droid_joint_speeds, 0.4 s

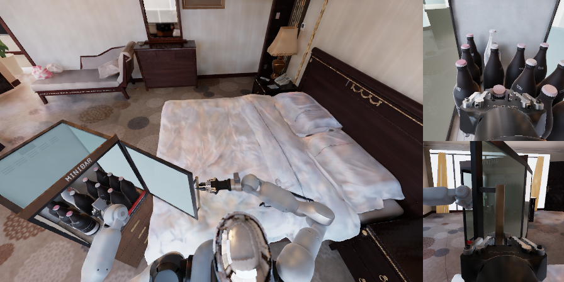R joints 6 46 -43 110 69 -11 -29, 388 151 419, -2 99 -14, 100 2 0, 17. L joints 117 -29 -89 -115 -105 17 -71, 317 739 309, 36 76 -54, 90 -43 1, 27. Camera -68 73 1261, 70 0 -72, 1 -100 1

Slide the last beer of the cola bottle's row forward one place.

[0.00, 0.00, 0.00, 0.00, 0.00, 0.00, 0.00, 1.00, -0.01, 0.02, -0.03, 0.04, -0.01, 0.03, 0.01, 0.44]
